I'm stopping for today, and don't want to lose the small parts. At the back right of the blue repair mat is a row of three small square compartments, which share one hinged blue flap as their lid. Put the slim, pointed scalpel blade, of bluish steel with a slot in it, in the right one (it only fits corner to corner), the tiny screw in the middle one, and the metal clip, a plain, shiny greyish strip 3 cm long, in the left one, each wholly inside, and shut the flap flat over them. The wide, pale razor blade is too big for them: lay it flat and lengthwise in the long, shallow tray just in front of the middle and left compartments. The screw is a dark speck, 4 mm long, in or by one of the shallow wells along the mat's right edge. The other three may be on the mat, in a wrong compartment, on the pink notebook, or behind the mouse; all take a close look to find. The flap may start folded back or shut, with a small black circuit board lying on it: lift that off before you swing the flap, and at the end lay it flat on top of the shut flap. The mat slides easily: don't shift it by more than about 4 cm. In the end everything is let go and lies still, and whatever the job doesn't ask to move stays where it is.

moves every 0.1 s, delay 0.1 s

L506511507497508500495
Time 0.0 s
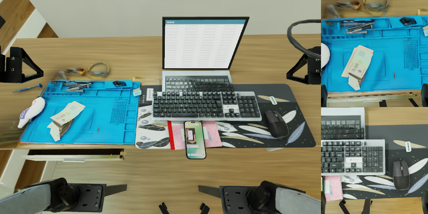C563 R587569305501590545600499499098 L415567305500589546600501497098

L512522515495515500495
L517532522493521501494
L521536526492526501494
L523533528494527501494
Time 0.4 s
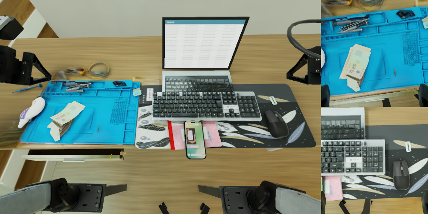C563 R587569305501590545600499499098 L417574308505592540599501485091

L523531527495528501494
L523531526496528501494
L523533526495528502494
L523534525495528502494
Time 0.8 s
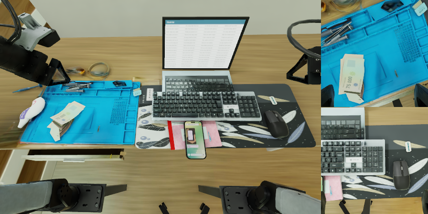C563 R587569305501590545600499499098 L424585317512595528591501458082

L523534525495528502494
L523532525496528503494
L523529526496528503494
L523527528497528504494
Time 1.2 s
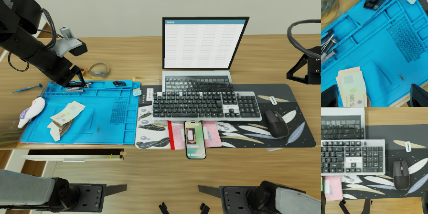C563 R587569305501590545600499499098 L430598325515598515576498435073

L522527527498528504494
L520529525497528505494
L519530524497528506494
L519531525497528507494
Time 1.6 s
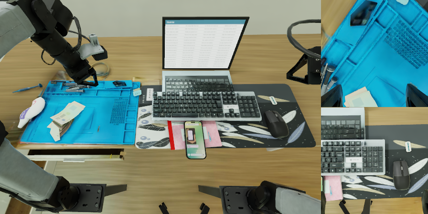C563 R587569305501590545600499499098 L436606332515599508559498420065

L518532523497528508494
L518532522497528508494
L516531520498526508494
L511522513498520506494
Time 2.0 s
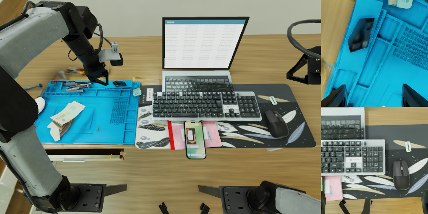C563 R587569305501590545600499499098 L443617341509600502536499407057

L509519511498517506494
L507516510498515505495
L508516509498514505500
L507517505497513505500
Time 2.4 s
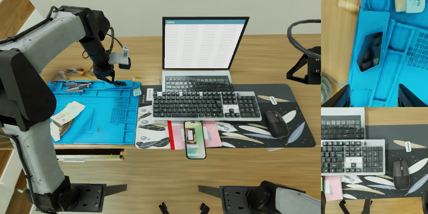C563 R587569305501590545600499499098 L446623347505600502521501402049

L505514501496510504500
L503512501497508503500
L502511499497506502500
L502512498497505502500
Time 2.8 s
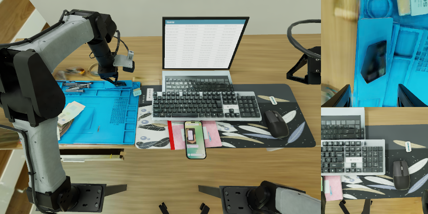C563 R587569305501590545600499499098 L448626348502600501512501401049

L503513499497505502500
L503515499497504502500
L503515499497504501500
L502512499497503501500
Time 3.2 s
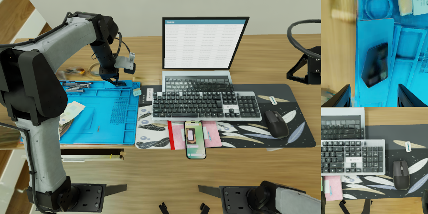C563 R587569305501590545600499499098 L448628349500600501509501400049

L502509497497503501500
L501508496497502501500
L502507496497502501500
L501507496497502501500
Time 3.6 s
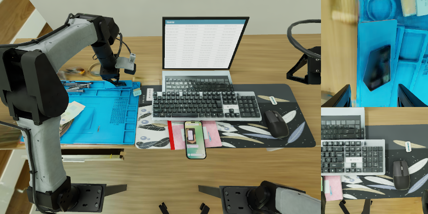C563 R587569305501590545600499499098 L449629350500600502508502400049

L501507495497502501500
L501506495497502501500
L500505496497501500500
L500503496
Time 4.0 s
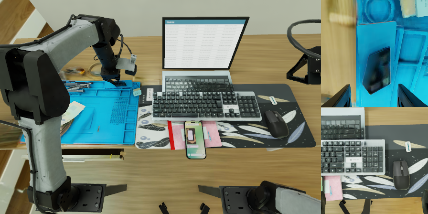C563 R587569305501590545600499499098 L449631349500600501507501400049

L499501497
L500499498
L500498499
hold
